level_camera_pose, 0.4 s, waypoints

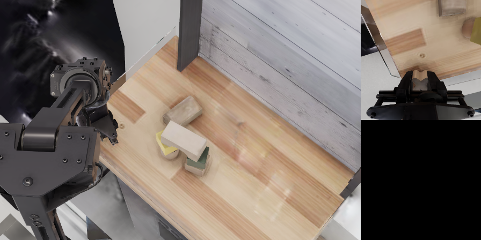R -118 846 363, 0 100 -3, 51 -2 -86, 25. Camera 877, 0 92 40, 100 0 0
R470712341500600497551498414025

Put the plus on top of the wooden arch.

R489691335500600500550500413000
